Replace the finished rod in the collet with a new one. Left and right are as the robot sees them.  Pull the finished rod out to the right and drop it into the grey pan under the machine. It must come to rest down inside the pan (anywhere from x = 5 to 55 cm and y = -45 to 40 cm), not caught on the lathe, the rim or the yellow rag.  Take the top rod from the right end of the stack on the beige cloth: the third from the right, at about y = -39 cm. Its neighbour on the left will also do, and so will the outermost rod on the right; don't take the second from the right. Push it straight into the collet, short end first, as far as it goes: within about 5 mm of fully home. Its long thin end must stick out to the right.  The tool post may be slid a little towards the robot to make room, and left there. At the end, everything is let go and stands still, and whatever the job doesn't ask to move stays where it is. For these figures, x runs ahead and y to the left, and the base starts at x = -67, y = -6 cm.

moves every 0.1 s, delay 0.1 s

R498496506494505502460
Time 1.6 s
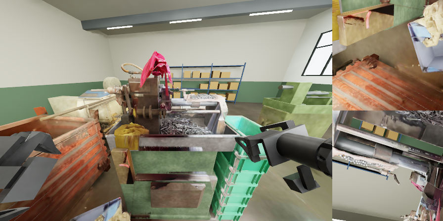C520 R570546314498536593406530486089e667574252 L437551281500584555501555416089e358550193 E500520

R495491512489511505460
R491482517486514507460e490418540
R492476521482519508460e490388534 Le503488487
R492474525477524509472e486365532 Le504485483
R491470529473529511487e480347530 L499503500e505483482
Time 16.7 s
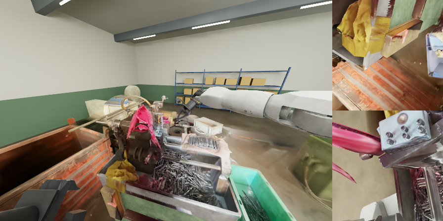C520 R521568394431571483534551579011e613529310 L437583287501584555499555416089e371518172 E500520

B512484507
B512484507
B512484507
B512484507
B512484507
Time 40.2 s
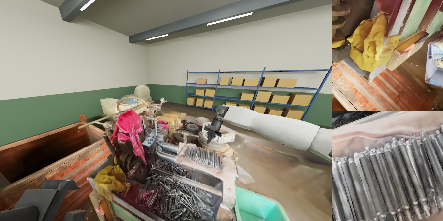C520 R568598365459586469429491570000e645554288 L439581281501584555500555416089e374517166 E500520

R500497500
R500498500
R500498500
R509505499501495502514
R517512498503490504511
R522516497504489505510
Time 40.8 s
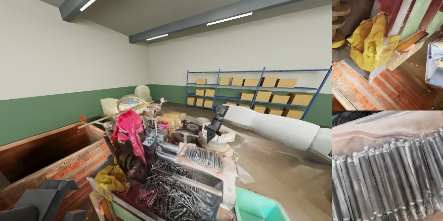C520 R568598365458585469425487565006e645554288 L439581281501584555500555416089e374517166 E500520

R527520496503490504500
R520514497501494502500
R515511498501495502500
R514511497502493503500
R514509497502493503500
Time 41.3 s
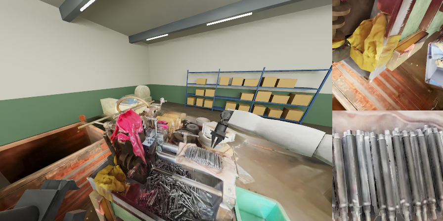C520 R576605364458584467417479552011e648558285 L439581281501584555500555416089e374517166 E500520

R511506498500497501500
R511507499500498501500
R509506498501497501500
R509506498501496501500
R510506498501497501500
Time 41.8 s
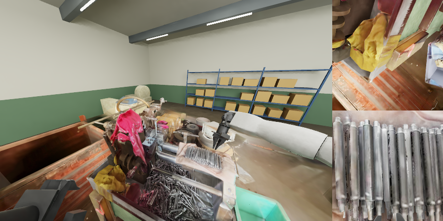C520 R580608363458584466414475545011e649560284 L439581281501584555500555416089e374517166 E500520

R508505499500498501500
R508504498500498501500
R508504498501497501500
R506503499
R504501499
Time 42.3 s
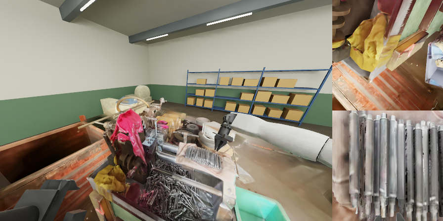C520 R583610363458584465412472540011e650561283 L439581281501584555500555416089e374517166 E500520

R503500499
R502500499
R502500499
R502500499
R502499499
R502499499
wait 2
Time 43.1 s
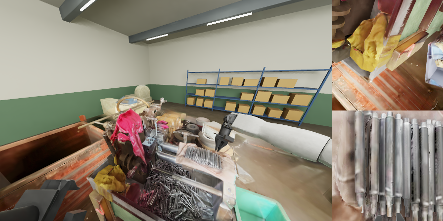C520 R584610362458584465412473540011e650561283 L439581281501584555500555416089e374517166 E500520

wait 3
R499502501
R498505501
R497506500499500500500
R497506501
R496506501
R495505501
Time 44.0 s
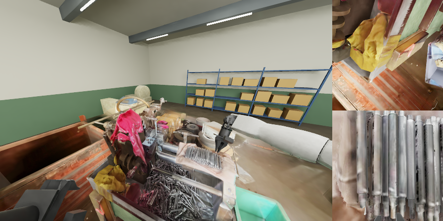C520 R584613363458583465413473540011e650562283 L439581281501584555500555416089e374517166 E500520

R497505500499499500500
R497504500
R498501500
R498500500
R498499501
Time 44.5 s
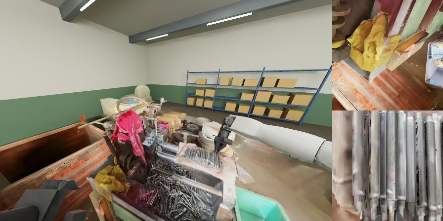C520 R583615363458583464412473540011e649563283 L439581281501584555500555416089e374517166 E500520

R498499500
R498499500
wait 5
R500498500
R500498500
R500498500
R499501500
R498503501
R498503501
R499502500
hold
hold
